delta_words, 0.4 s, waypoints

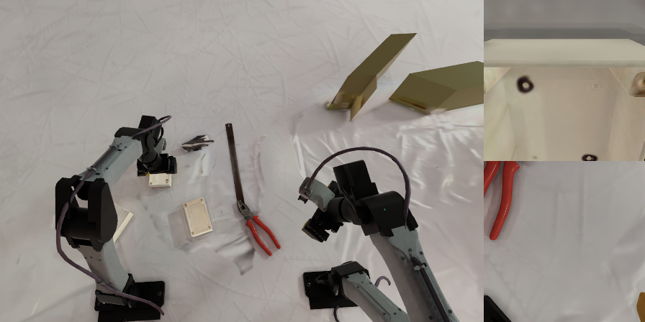R 200 704 155, -27 94 19, 57 0 82, 93. L -289 862 328, 0 100 -1, 100 0 8, 67. Camera 886, 0 92 39, 100 0 0

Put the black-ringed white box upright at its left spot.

R near 1 tipleft 1 open 1 L left 34 up 50 away 1 tipaway 1 cw 10 close 21
